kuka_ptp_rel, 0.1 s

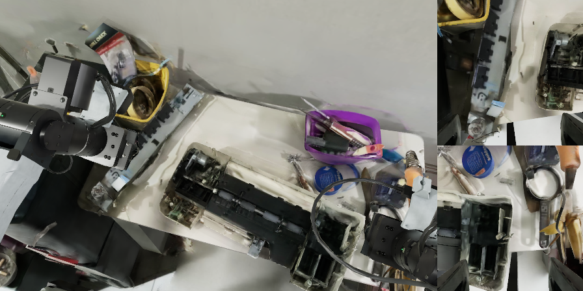R joints -11 67 72 -70 -5 -5, 254 -276 232, 43 0 -90, -8 -100 -4, 61. L joints 0 76 82 -71 4 4, 296 226 249, 42 -7 -91, -10 -99 3, 75. Camera 57 -33 816, 44 12 -89, 25 -97 0

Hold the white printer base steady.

R: PTP_REL {A1 0.50, A2 -1.40, A3 -3.94, A4 2.27, A5 0.33, A6 1.34}
R: GRIP(46.5)
L: PTP_REL {A1 -1.74, A2 0.22, A3 -2.06, A4 2.47, A5 -0.42, A6 -1.02}
L: GRIP(65.1)
